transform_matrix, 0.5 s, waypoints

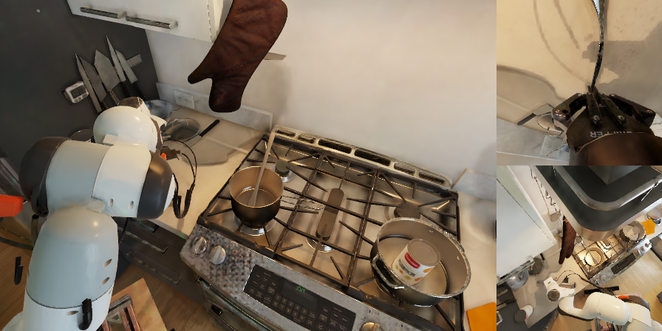R 350 602 42, 9 26 -96, -96 28 -1, 8. Camera 214 -251 788, 40 59 -70, 82 -57 -1
matrix: -0.265 -0.960 0.087 0.350 -0.925 0.279 0.260 0.602 -0.273 -0.012 -0.962 0.042; gripper: 0.008

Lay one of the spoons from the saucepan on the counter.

matrix: -0.262 -0.962 0.079 0.347 -0.922 0.273 0.273 0.613 -0.284 -0.001 -0.959 0.035; gripper: 0.000
